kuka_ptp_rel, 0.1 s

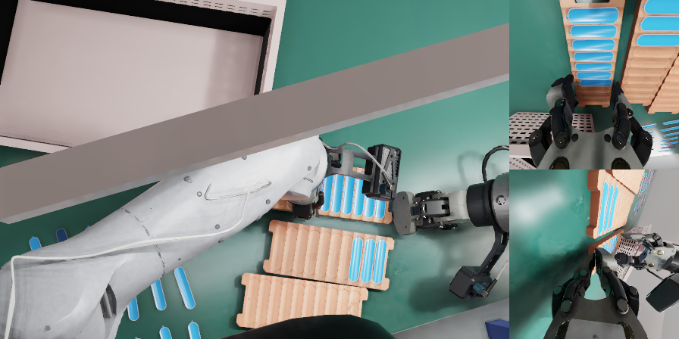R joints -73 -26 37 -82 -153 20 -43, 275 -239 21, 13 80 -58, 9 58 81, 0. L joints 24 -101 5 -50 47 -41 -49, 339 -136 31, -8 -21 -97, -93 36 0, 63. Camera 205 -17 1186, 15 -4 -99, -23 -97 0

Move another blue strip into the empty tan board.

R: PTP_REL {A1 0.00, A2 -0.03, A3 0.00, A4 0.06, A5 0.00, A6 0.07, A7 -0.02}
L: PTP_REL {A1 0.07, A2 -0.15, A3 0.09, A4 0.35, A5 0.20, A6 -0.03, A7 0.28}
L: GRIP(62.4)
